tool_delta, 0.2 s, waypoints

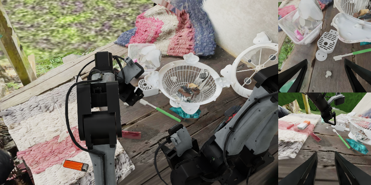R 79 821 508, -54 35 76, 79 -10 61, 44. L -34 835 750, 48 70 53, 68 8 -73, 93. Camera 896, -1 75 66, 100 1 0

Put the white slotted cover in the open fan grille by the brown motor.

R500500500500500500501 L512508507492502504501
